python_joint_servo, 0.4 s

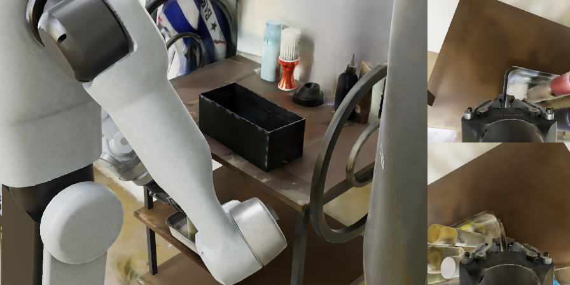R joints -46 62 -42 70 92 -2 21, 440 -56 49, 50 33 -80, -12 -89 -44, 11. L joints 39 -46 61 -78 -106 -13 -25, 419 191 48, 54 -15 -83, 17 -94 28, 5. Camera -340 -889 1056, 53 67 -52, 78 -62 0
right.servo_j([-0.808, 1.088, -0.739, 1.223, 1.612, -0.035, 0.374])
right.gripper.move(0.011)
left.servo_j([0.680, -0.807, 1.069, -1.367, -1.847, -0.225, -0.437])
left.gripper.move(0.005)

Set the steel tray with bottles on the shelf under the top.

right.servo_j([-0.791, 1.111, -0.738, 1.183, 1.618, -0.054, 0.367])
right.gripper.move(0.000)
left.servo_j([0.687, -0.825, 1.040, -1.331, -1.847, -0.205, -0.429])
left.gripper.move(0.000)
